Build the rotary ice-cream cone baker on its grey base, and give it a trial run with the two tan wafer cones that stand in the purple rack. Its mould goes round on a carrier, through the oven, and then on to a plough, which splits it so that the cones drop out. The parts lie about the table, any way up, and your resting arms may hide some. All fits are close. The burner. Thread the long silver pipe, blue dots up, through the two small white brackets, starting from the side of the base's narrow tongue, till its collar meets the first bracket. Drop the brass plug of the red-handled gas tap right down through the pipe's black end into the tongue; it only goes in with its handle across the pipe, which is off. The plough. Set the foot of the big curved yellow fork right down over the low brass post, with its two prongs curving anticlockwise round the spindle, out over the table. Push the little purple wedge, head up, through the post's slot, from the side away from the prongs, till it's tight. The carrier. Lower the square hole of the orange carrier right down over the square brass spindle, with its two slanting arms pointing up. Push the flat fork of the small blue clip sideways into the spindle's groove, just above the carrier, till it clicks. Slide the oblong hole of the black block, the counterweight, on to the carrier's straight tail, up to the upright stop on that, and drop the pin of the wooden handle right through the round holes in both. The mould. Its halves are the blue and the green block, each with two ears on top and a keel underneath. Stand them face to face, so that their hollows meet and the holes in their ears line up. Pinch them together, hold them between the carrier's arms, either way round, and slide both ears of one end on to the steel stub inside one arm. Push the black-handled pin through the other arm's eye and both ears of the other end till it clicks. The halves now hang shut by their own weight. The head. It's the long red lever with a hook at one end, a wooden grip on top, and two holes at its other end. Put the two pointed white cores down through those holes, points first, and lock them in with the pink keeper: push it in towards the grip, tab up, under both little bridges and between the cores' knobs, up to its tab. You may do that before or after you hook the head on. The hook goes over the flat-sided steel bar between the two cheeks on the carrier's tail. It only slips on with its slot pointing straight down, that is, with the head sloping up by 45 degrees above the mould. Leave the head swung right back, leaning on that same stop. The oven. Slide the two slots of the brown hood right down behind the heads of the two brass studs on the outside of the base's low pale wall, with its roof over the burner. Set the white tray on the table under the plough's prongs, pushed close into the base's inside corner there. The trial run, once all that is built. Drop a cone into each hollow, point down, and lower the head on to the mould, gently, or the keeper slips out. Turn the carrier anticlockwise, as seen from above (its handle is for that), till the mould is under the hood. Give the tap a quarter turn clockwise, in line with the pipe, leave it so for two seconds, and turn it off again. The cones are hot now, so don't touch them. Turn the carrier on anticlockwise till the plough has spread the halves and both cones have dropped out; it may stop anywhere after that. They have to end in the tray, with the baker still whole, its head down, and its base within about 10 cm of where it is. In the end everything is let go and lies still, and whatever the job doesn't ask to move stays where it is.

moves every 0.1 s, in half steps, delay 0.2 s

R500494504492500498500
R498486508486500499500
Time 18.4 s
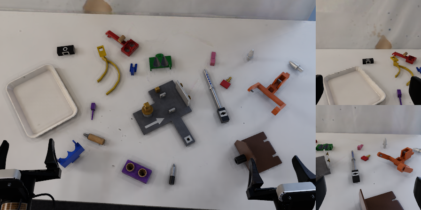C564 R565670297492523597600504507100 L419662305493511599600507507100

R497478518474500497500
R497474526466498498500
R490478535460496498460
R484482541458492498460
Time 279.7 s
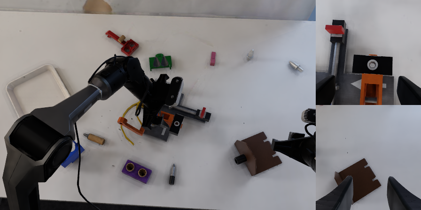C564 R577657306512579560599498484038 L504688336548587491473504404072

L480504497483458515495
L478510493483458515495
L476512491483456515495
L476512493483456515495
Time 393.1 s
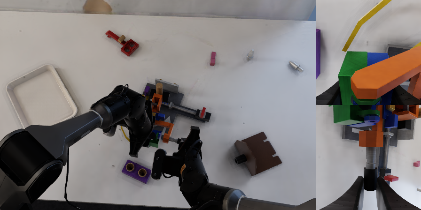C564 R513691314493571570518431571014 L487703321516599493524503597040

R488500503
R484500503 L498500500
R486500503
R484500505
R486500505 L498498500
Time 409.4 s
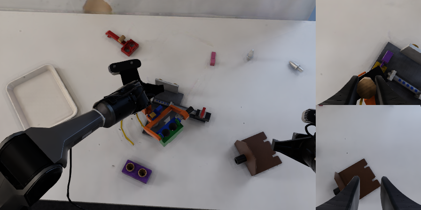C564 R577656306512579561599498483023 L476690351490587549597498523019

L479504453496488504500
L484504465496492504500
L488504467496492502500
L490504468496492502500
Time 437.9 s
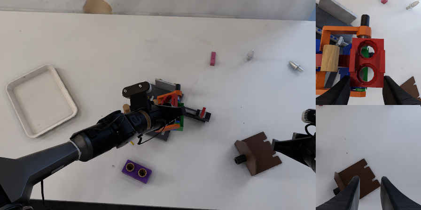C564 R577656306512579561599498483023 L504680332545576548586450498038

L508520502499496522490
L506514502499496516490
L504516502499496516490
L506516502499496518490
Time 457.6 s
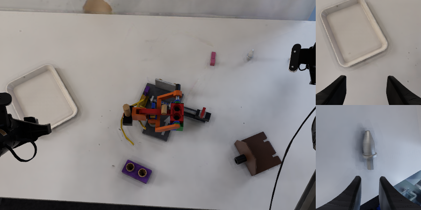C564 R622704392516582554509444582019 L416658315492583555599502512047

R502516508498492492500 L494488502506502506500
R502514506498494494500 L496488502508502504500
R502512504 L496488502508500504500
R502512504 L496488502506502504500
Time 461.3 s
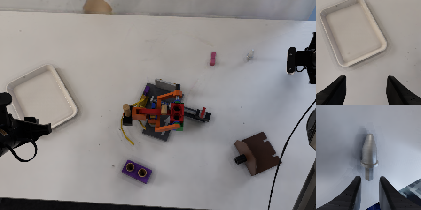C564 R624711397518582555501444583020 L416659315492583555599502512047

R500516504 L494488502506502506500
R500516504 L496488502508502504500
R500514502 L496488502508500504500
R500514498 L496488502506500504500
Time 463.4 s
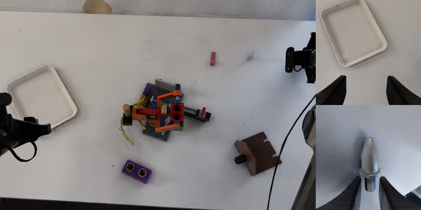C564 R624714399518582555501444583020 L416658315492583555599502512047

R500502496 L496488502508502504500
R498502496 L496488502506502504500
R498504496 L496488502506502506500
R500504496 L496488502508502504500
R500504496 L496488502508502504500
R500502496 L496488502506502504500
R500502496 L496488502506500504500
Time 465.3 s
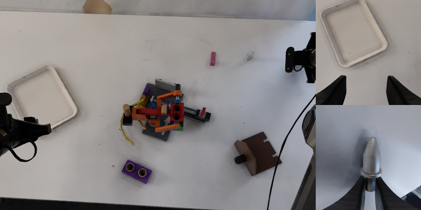C564 R624715399518582555501444583011 L416658315492583555599502512047

R500502496498500500490 L496488502508500504500
R498480492 L496488502508502504500
R497456488 L496488502506502506500
R495448488 L494488502506502506500
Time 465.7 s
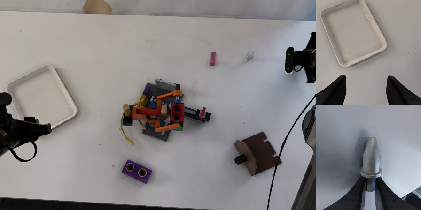C564 R624715399518582555501444583011 L416658315492583555599502512047

R497444490 L494488502508502506500
R500460492 L494488502508502506500
R500474494 L494488502506502506500
R500482496 L494488502506502506500
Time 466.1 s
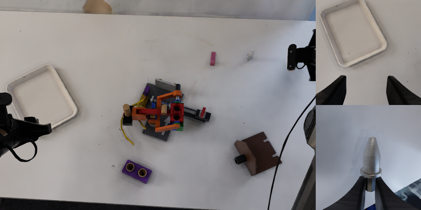C564 R624709398517582554501445584010 L416658315492583555599502512047

R500486496 L494488502508502504500
R500486496 L494488502508502504500
R500484496 L494488502506502506500
R500484496 L496488502506502504500
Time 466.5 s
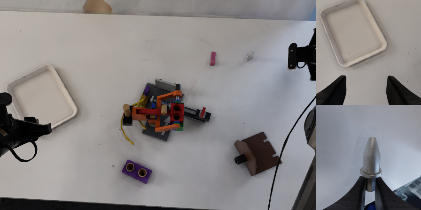C564 R624708398517582554501445584010 L416658315492583555599502512047

R500486496 L496488502508500504500
R500486496 L496488502508502504500
R500486496 L496488502506502504500
R500486496 L496488502506502506500
R500486496 L496488502508502504500
R500488496 L496488502508502504500
R500494496 L496488502506502504500
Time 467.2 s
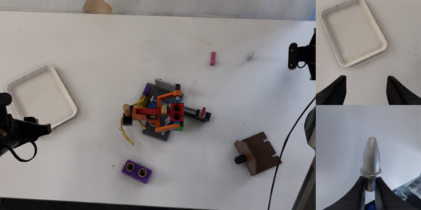C564 R624707398517582554501445583010 L416658315492583555599502512047

R500500498 L496488502506500504500
L496488502508500504500
L494488502508500504500
R486504495498506508490 L496488502506502504500
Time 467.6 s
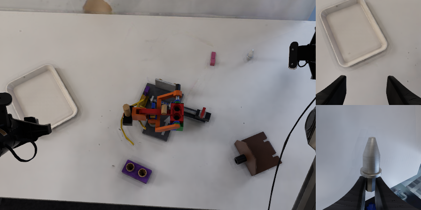C564 R624706398517582554501445583010 L416658315492583555599502512047

R472506491497510514490 L496488502506502506500
R449508483495520522490 L494488502508502506500
R433508478493524528490 L494488502508502506500
R421508474492530530490 L494488502508502504500
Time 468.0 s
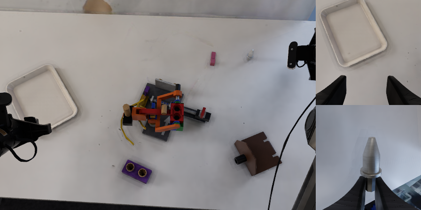C564 R621707396516584552508447584010 L416658315492583555599502512047

R418506470490534533490 L494488502506502506500
R418506464488536533490 L494488502506502506500
R420508460486538531490 L494488502508500504500
R423508454486538529490 L496488502508500504500
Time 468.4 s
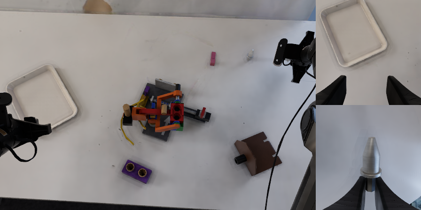C564 R607708392510589545532455583010 L416658315492583555599502512047

R423508452486538529490 L494488502506502504500
R425506448483538525490 L494488502506502504500
R427506448483540525490 L494488502508502506500
R452504462487528517490 L496488502508502504500
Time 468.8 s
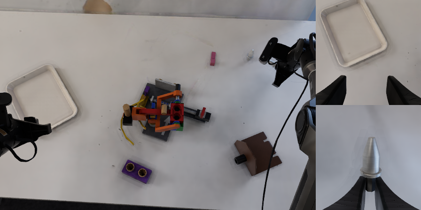C564 R594709384505594535556468577010 L416658315492583555599502512047

R454504460487528515490 L496488502506500504500
R447504453485532515490 L496488502506500504500
R460504462489526513490 L496488502508500504500
R456504456487528511490 L496488502508502504500
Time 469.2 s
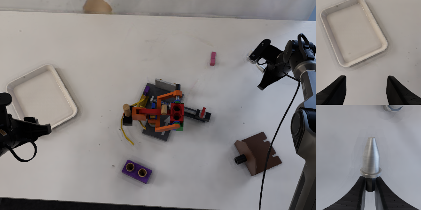C564 R585709377502596527571480567010 L416658315492583555599502512047

R449504449485530513490 L496488502506502506500
R462502458488526509490 L496488502506502506500
R460502454486528509490 L494488502506502506500
R453502446484532509490 L494488502508502504500
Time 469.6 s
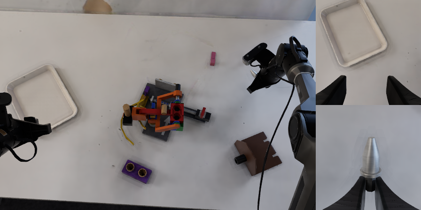C564 R578709370500598519582489555010 L416658315492583555599502512047

R466504456486526507490 L494488502508502504500
R463504448484528507490 L494488502506502506500
R459502440482532505490 L496488502506502504500
R469502452486526505490 L496488502508500504500
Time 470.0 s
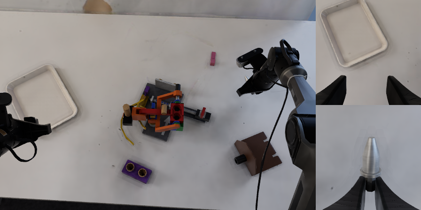C564 R571708362499599513590496543010 L416658315492583555599502512047

R467502446484528503490 L496488502508500504500
R465502436482532503490 L496488502506500504500
R473502449486528503490 L496488502506502504500
R473502443484528501490 L496488502508502504500
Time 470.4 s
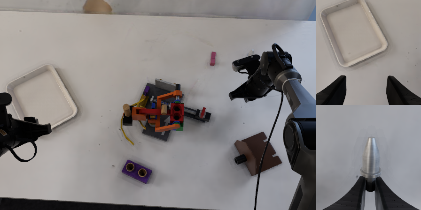C564 R566708354499600505596500526010 L416658315492583555599502512047

R471502441484528499490 L496488502506502506500
R475502445484526499490 L494488502506502506500
R477508451486524499490 L494488502508502506500
R484512459488520499490 L494488502508502506500
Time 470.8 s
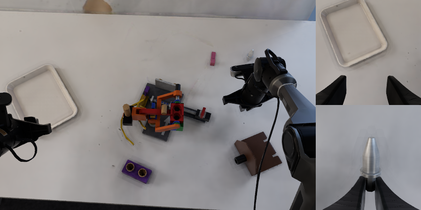C564 R561708345499600497599501510010 L416658315492583555599502512047

R488512465492516498490 L494488502506502504500
R493518476494508498490 L494488502506502504500
R497522488 L494488502508502506500
R498524498 L496488502508502504500
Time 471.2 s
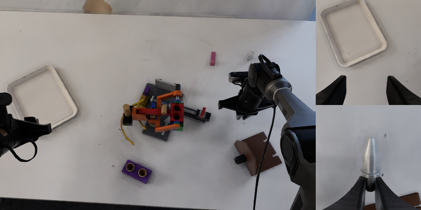C564 R559709340500600492600500501010 L416658315492583555599502512047

R500524500 L496488502506502504500
R500528500 L496488502506502504500
R500532498 L496488502508502504500
R500528496 L496488502508500504500
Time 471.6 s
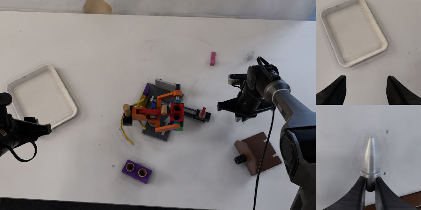C564 R559710339500600493600500500010 L416658315492583555599502512047

R500524496 L496488502506500504500
R500524496 L496488502508500504500
R500522498 L496488502508502504500
R500520496 L496488502506502504500
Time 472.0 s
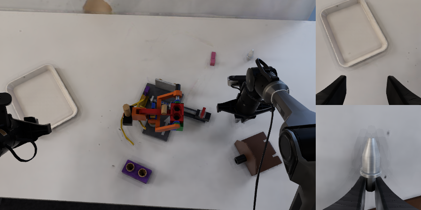C564 R559712339500600493600500500010 L416658315492583555599502512047

R500516496 L494488502506502506500
R500514496 L496488502508502506500
R500514498 L496488502506502506500
R500514498 L496488502506502504500
R500514496 L494488502508502504500
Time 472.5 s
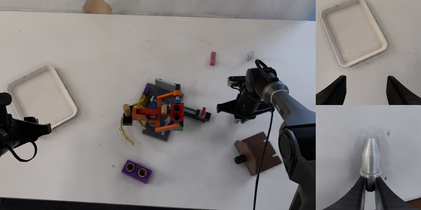C564 R559713339500600493600500500010 L416658315492583555599502512047

R500514496 L494488502508502504500
R500514498 L496488502506502504500
R500514498 L496488502506502504500
R500514496 L496488502508502504500
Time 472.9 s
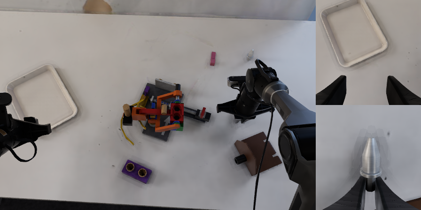C564 R559713339500600493600500500010 L416658315492583555599502512047

R500514496 L496488502508500504500
R500514496 L496488502508500504500
R500508498 L496488502508500504500
R500502500 L496488502506502504500
R500502500498500500514 L496488502506502504500
R500504500498500500510 L496488502508502504500
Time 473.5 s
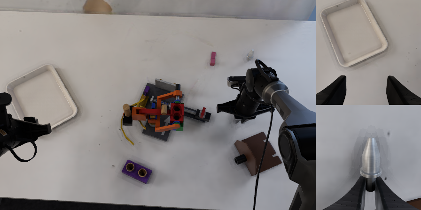C564 R559713339500600493600500500010 L416658315492583555599502512047

R500504502498500500506 L496488502508502504500
L496488502506502504500
L496488502506502504500
L496488502508502504500
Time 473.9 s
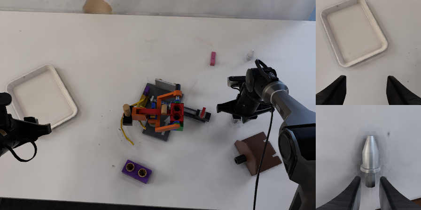C564 R559713340500600493600500500020 L416658315492583555599502512047

R500480500 L496488502508502504500
R500458502 L496488502506502504500
R502442498510500499500 L496488502506502504500
R504432496524502497500 L498488502508502504500
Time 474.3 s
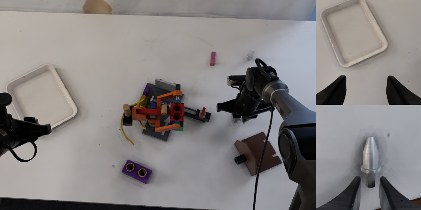C564 R559711340500600491600500500020 L416658315492583555599502512047

R503444488536502496500 L498488502508500504500
R503462486544502496500 L496488502508500504500
R501474482548500497509 L496488502506500504500
R499478480550500499509 L496488502506502504500
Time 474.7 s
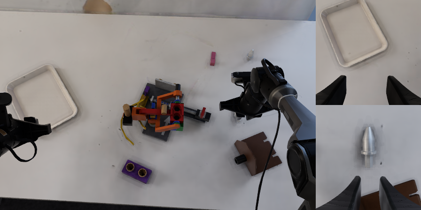C564 R559702337502600506600498499020 L416658315492583555599502512047

R497484482548500503505 L496488502508502504500
R495488484544498504500 L494488502508502506500
R494500498530498502500 L494488502506502506500
R494508508518498501500 L494488502506502506500
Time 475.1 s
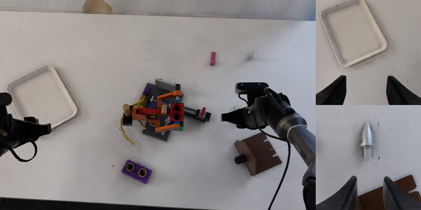C564 R560700332502595530600499498028 L416658315492583555599502512047

R497510514510498501500 L494488502508502506500
R499514512506498502500 L494488502508502504500
R500516508 L494488502506502504500
R500520506 L496488502506502506500
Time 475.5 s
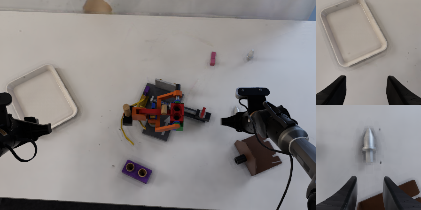C564 R559701334501593537600499498028 L416658315492583555599502512047

R498520506 L496488502508502504500
R500520506 L496488502508502504500
R500514504 L496488502506502504500
R500508502 L496488502506502504500
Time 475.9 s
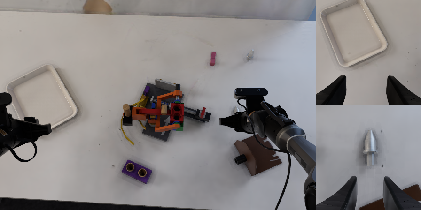C564 R559703334501593537600500499028 L416658315492583555599502512047

R502506500 L496488502508502504500
R502506500 L496488502508500504500
R502506500 L496488502506500504500
R502506500 L496488502506500504500
R502506500 L496488502508502504500
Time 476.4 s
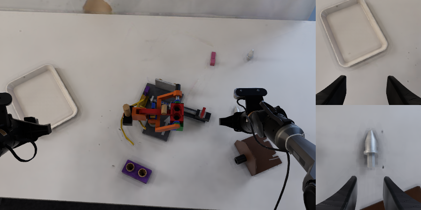C564 R558704335501593537600500499028 L416658315492583555599502512047

R502504500 L496488502508502504500
L494488502506502506500
L494488502506502506500
L494488502506502506500
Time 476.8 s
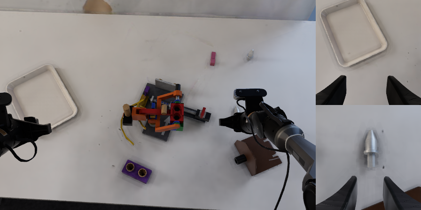C564 R559705335500593537600500499029 L416658315492583555599502512047

L496488502508502504500
L496488502508502504500
R498516508500498494500 L494488502506502506500
R499530514497496488500 L494488502506502506500
R499526514499496490500 L494488502508502506500
R495520518502496492500 L496488502508502504500
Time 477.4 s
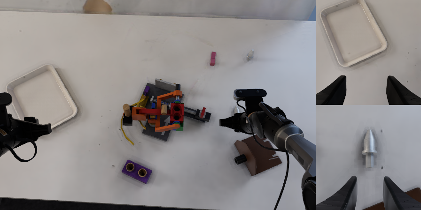C564 R560708335503593536600497500029 L416658315492583555599502512047

R493514520504496496500 L496488502506502504500
R493514520 L494488502506502506500
R493510518504498498500 L494488502506502506500
R493508518 L494488502508502506500
